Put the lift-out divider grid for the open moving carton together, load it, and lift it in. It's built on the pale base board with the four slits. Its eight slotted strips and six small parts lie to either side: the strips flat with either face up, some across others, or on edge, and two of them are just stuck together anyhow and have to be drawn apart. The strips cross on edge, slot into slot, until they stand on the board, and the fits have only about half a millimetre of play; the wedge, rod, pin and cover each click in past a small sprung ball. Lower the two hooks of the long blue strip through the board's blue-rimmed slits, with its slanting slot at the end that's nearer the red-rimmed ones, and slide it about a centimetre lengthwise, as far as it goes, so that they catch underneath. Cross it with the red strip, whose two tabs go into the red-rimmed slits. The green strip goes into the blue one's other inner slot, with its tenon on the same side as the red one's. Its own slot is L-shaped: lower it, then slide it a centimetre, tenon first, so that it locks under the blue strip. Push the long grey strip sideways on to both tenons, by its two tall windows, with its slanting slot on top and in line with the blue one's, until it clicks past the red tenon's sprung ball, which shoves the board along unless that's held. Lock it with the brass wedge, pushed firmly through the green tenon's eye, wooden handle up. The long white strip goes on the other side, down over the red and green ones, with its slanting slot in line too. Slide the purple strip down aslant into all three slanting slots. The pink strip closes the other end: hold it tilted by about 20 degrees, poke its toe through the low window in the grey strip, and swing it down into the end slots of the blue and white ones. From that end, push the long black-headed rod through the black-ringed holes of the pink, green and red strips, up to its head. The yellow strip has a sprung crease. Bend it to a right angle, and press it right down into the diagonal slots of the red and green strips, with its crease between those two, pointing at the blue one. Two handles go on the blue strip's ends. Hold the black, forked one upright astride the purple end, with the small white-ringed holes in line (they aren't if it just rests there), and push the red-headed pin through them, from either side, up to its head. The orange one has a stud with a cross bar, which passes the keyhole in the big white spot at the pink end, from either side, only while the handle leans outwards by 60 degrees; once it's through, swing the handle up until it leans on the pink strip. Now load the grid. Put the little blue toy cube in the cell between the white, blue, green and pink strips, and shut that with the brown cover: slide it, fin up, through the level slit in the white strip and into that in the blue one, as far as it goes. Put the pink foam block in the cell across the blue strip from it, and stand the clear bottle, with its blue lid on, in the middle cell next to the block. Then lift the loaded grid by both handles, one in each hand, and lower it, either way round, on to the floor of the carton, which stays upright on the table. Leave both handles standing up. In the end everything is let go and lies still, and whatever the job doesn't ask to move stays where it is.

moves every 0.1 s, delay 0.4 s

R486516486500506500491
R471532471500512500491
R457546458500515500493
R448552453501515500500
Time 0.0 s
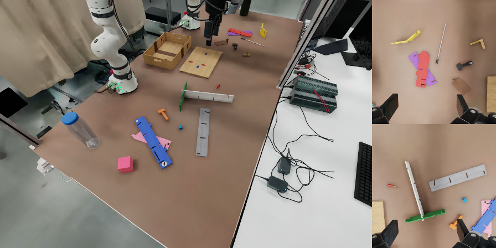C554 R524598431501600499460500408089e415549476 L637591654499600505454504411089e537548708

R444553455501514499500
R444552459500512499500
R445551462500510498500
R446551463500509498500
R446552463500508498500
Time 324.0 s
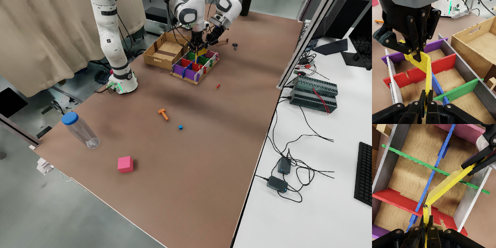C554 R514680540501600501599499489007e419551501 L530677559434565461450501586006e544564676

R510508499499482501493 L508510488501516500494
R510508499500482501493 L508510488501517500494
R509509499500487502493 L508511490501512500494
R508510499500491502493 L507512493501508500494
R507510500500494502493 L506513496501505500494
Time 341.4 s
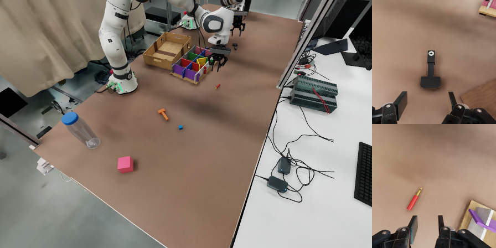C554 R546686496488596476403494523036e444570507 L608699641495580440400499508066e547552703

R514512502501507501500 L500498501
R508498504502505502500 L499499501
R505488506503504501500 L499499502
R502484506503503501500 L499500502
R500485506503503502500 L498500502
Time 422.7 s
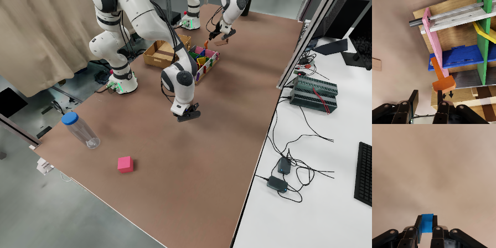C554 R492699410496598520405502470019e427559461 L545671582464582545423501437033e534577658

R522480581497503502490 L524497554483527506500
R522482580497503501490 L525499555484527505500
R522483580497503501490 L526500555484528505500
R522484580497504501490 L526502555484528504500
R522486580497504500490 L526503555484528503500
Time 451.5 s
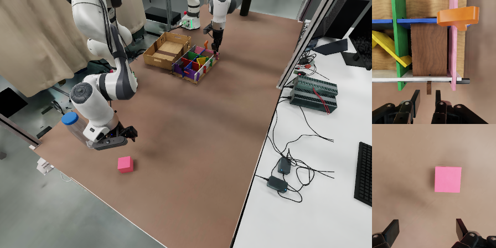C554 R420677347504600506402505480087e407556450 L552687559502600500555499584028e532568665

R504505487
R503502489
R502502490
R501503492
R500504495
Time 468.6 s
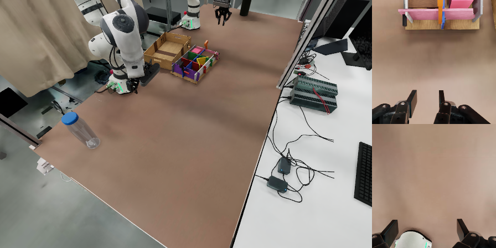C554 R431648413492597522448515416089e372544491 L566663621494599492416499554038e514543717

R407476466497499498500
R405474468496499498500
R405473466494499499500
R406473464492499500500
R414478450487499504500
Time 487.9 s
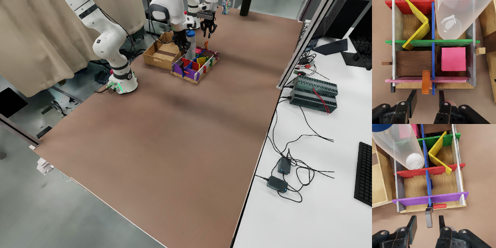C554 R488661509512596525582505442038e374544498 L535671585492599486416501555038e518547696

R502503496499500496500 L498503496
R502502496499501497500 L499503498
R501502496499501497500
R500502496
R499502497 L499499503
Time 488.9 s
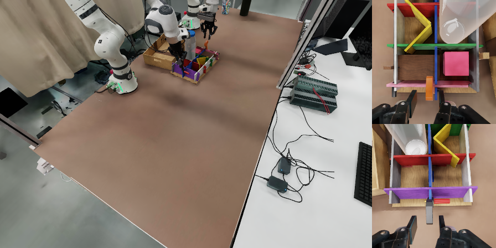C554 R484671508516596525584500446038e375544495 L535672583491599486416500554038e520548693

L500498502
R502511503 L499511500
R504524506 L498524498
R504530508 L497530497
R504533508 L497534495
R505527506 L498530494
R506522505 L499524493
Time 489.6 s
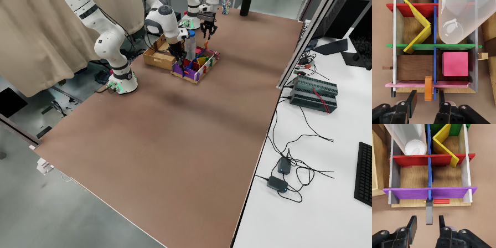C554 R485672508517595525584499445038e376544495 L535672583491599487416499554038e520548692

R506514504 L500516494
R506508505 L501510494497500498500
R506504505 L501507495497500498500
R506503505 L501506495
R506503504 L500506496
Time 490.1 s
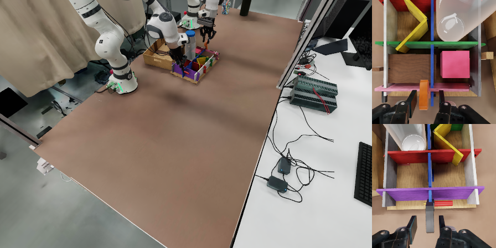C554 R485681510517596524584499445038e384543494 L533681583489599488416497554038e522550688

R506503504 L500506496
R505503503 L500506498
R504503502 L500505499
R503502501 L501503500
hold
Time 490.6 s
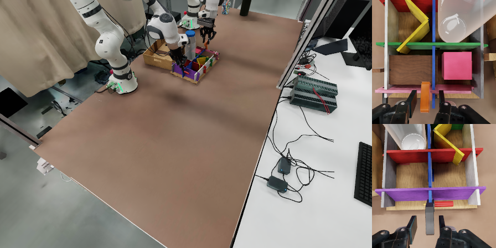C554 R485681510517596524584499445038e386543494 L534681582490599487416499554038e522551687

L502499500
R499499498 L502499500
R499499498
R499499498
R499499498
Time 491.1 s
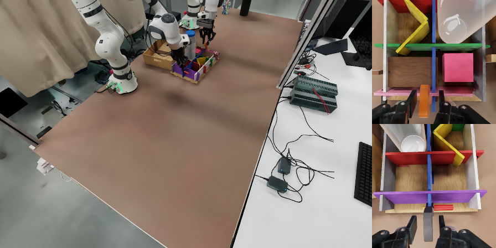C554 R486682511516596525584500446038e388543494 L533683581491599486416500554038e522551687

R499499498
R499499499
R499499499
R498499500
R498499500
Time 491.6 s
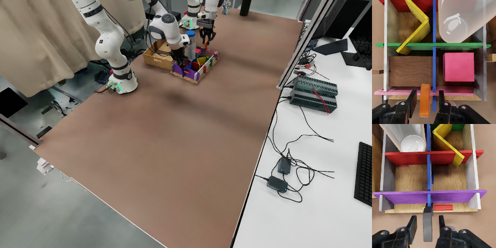C554 R486682511516596525584500446038e388543494 L534683582491599486416500554038e522551687

R498499500500500500462 L500499500500500500462
R499499500500500500462 L500499500500500500462
R499499499500500500464 L500499500500500500465
R498499499500500500473 L500499500500500500475
R498499500500500500482 L500499500500500500485
R498499500500500500487 L500499500500500500487
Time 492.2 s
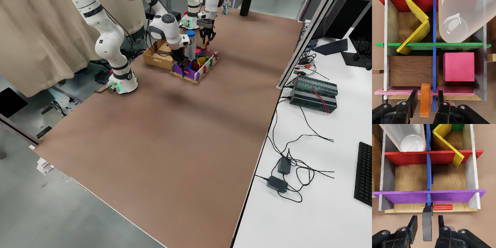C554 R486682511516596525584500446031e388543494 L534683582491599486416500554030e522551687

R498500500500500500487 L500499500500500500487
R499500500500500501487 L500499500500500500487
hold
hold
hold
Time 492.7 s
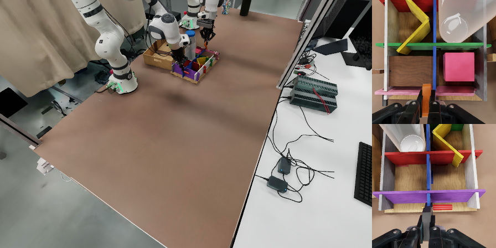C554 R486682511516596524584500446012e388543494 L534683582491599486416500554012e522551687

hold
R500499502498500502490 L500499501
R502499503495500504490 L501498502498500501490
R503496504493500506490 L501497502497500502490
R504495505491501507490 L502495503497500502490
R506492505491501507490 L502492504496500503490
R509489504491501506490 L503489505495501503490
R511486504491501506490 L505485505495501503490
R513483503491501506490 L506481505495501503490
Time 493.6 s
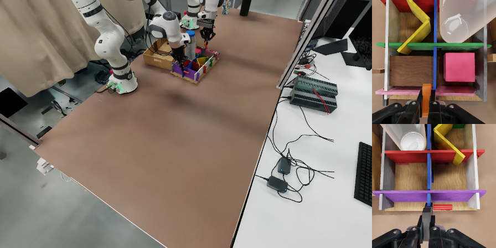C554 R486681512513597520584500446012e388543495 L534683581491598485416500554012e522551687

R515480503491501506490 L507476504495501503490
R516479503491501505490 L507474504495502503490
R515483502494502504490 L505478505496502502490
R513489502497501502490 L503483505497502502490
R511494502 L500488506498502502490
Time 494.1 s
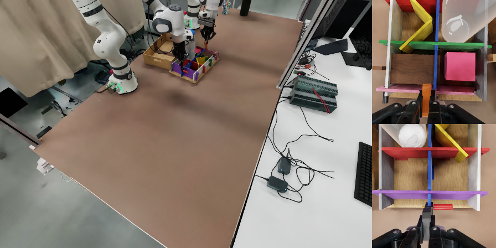C554 R486679513505600508585500447012e388543497 L534681581488598482415500553012e522550688

R509497501 L499491505
R509497502 L499492505
R509496501 L499492505
R509496502 L500492504
R507497502 L500493503
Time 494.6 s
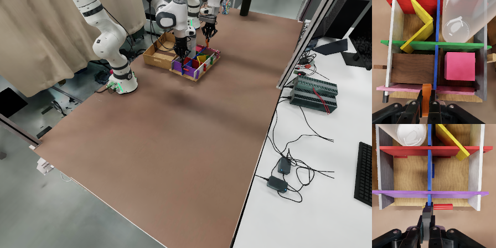C554 R488675513501600503584500446012e388543498 L536677581488597479415501553012e521549691

R505498502 L499496502
R502499501 L498498500
L498500499
L498501498
L499501497
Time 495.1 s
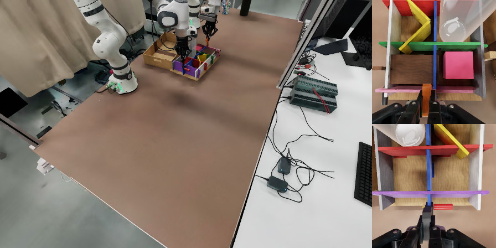C554 R490674514501600502584500446012e390543497 L537675583486597478416500555012e520548693

L500501497
L500501497
L500501497
L500501497
L500501497
L500501497
R500494500 L500495499
R500489500 L500489500
R500478500 L500478500
R500467500 L500467501
R500453501 L501452501
R499443502 L501441502
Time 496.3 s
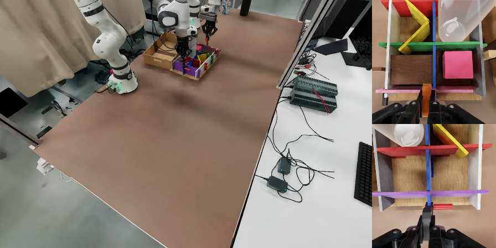C554 R490674514501600502584501446012e390543497 L536674583486597478416500555012e520548694

R488448513501498500490 L489446513
R477458523502497500490 L477456524500497499490
R466475533503496500490 L464473536501495499490
R459487539503496500490 L453487544501494499490
R456496541503496499490 L448495548501494500490
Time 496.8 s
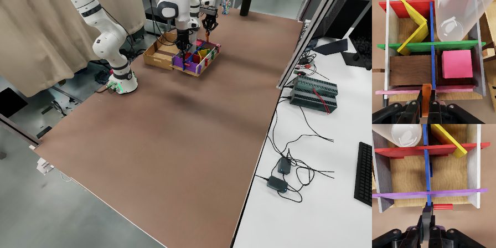C554 R490661512500600500584500445012e383543498 L535663582485596478417500556012e517546700

R455499541503496499490 L447498549500494500490
R455500541503497499490 L449497548499493499490
R455499540503497499490 L452496546498493499490
R456498539502497498490 L453494545497493499490
R456498538502497498490 L455494544497493498490
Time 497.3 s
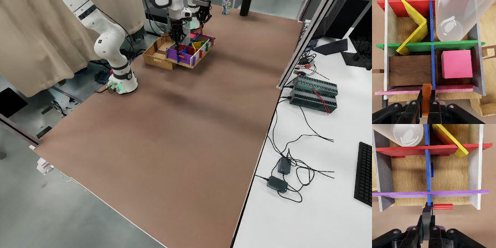C554 R479653522499600500586501450012e369545500 L521655593485597480416498554012e509543714

R456498538502497498490 L455494543496493498490
R456499537503497499490 L455494543496493498490
R456499537503498499490 L456494542496493499490
R457499537503498499490 L456494542497493499490
R460500535503498499490 L459494540497493499490
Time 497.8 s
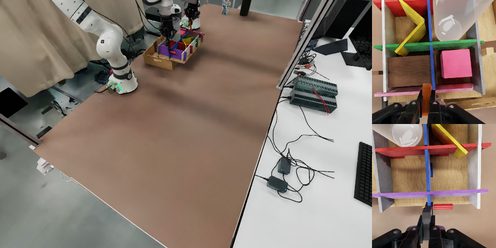C554 R463653536499600500589501454012e356549498 L501655609485597481413497550012e501544731

R462500533503498500490 L461494538497493499490
R467501528503498500490 L467495533497494499490
R471502525 L472497529497494500490
R479509518 L482503520498495500490
R485515512502500500490 L490509513498496500490
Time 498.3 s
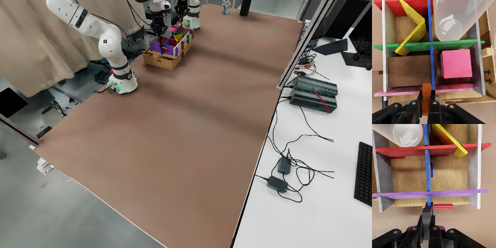C554 R447653549499600500591501458012e347553494 L482655624487597479411498546012e497549749

R492518506 L497512507498496500490
R496518502 L501513503498497500490
R498515500 L503510501498497500490
R498511500 L502506500e499500500
R498509501 L501504499e498500500
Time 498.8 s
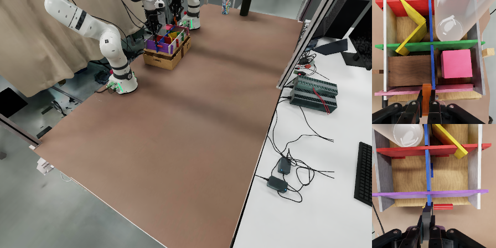C554 R438654557499600501592501461012e343555491 L471656633487597478410498543012e497554759

R498508501 L501503499
R498507501 L503502498
R498507501 L504502497
R498506501 L504501497
R499504501 L503500498
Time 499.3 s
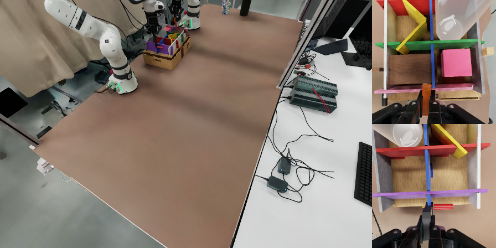C554 R438656557500600501592500461012e343555491 L471659634487597477409498542012e497554759

R500502502 L501500499
L500499499
hold
L500498499
R501499501 L500498498
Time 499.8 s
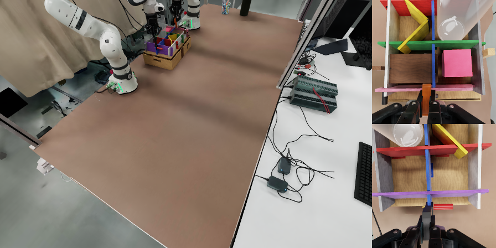C554 R438658557499600502592501460012e344555491 L472660634488596476409498541012e497554759

R501499501 L501498498
R501499501 L500498499
R501499501 L500498499
R501499501 L500498499
R501499501 L500498499
R501500502 L500500500
R501502502 L501502502
R501503502 L501503502
R501504502 L501504502
R500505501 L500504502
R500505500 L500504501
R500505500 L499504501
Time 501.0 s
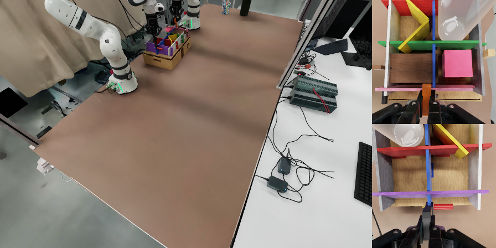C554 R438659557499600502592502460012e344555491 L472660634488596476408499540012e497554759

R500504500 L499504501
R500504500 L498505501
R500504500 L497505501e496499497
R500505499 L497506501e495499497
R500506499 L497506501
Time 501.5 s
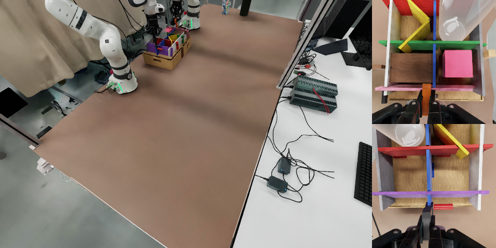C554 R438660557499600502592502460012e345554491 L473661634489596476408499540012e497554760

R500507499 L499507500
R500508499 L499508500
R500507499 L499508499
R500505499 L499506499
R500503499 L498505499
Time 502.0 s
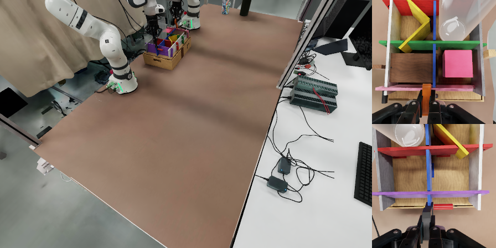C554 R438661558499600502592502460012e345554491 L473662634489596476408500539012e496554760

R499502499 L498504499
L498504499
L498504500
L498504500
L499503500
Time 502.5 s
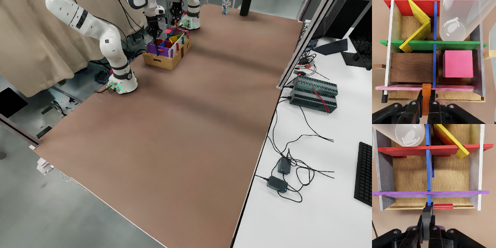C554 R438662558499600502592502460012e346553492 L473663634490596475408500539012e496554759

hold
hold
hold
hold
hold
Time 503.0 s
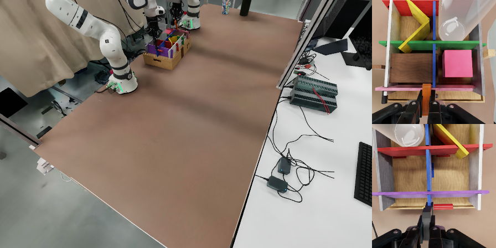C554 R438663557499600502592502460012e346553492 L472664634488596476408499540012e496553758

R500504500 L500504500
R500509500 L500508500
R500514500 L500513500
R500517500 L500517500
R500518500 L500519500
R500519501 L499520501
R500519501 L499520501
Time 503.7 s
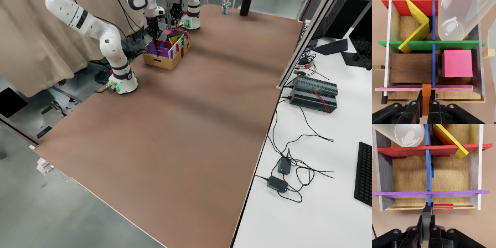C554 R438664557500600502592501460012e347553492 L472665634488596476408499540012e496553757

R500519501 L499520501
R500519501 L498520501
R500519501 L498520501
R500518501 L498519501e496494478
R500517501 L498517502e496494480
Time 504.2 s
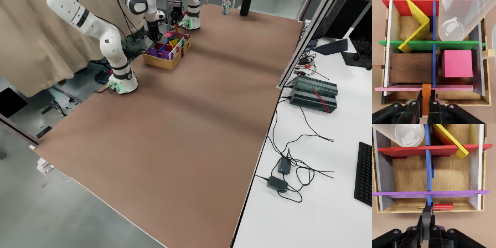C554 R438670557500600502592501460012e350552493 L473671634488596475408499540012e496550751

R501514501 L499514501
R501512500 L500511501
R502510500 L500510501
R502509500e506499510 L500509501
R502506500e504499509 L500506501
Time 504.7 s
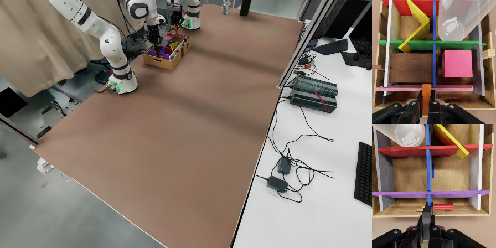C554 R437676557500600502592501461012e354550495 L472678634488596476408499540012e495548744

R502504500 L500504501
R502502500 L500502501
R502501500
R502501500
R502501500
